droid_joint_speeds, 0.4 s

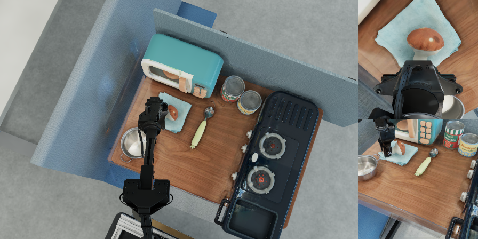R joints 23 32 -3 2 59 59, 368 165 21, 1 0 -100, -61 -80 -1, 23. Camera 197 12 1129, 17 8 -98, 41 -91 0

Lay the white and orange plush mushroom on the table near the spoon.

[-0.05, -0.35, 0.08, 0.00, 0.28, -0.05, 1.00]
